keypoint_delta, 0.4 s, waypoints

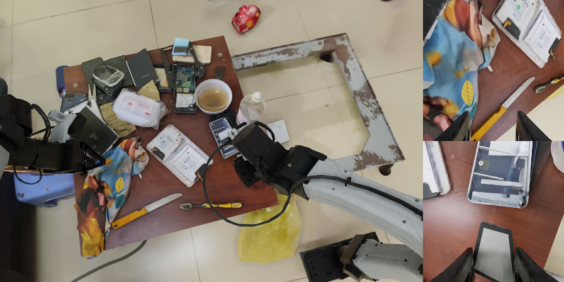R 94 686 177, -23 92 32, 83 2 56, 33. L -272 628 161, 52 85 9, 85 -52 -6, 36. Camera 768, 1 95 32, 100 -1 0

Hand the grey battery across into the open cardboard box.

R473494505447468462384471467 L585528504551426491586451484
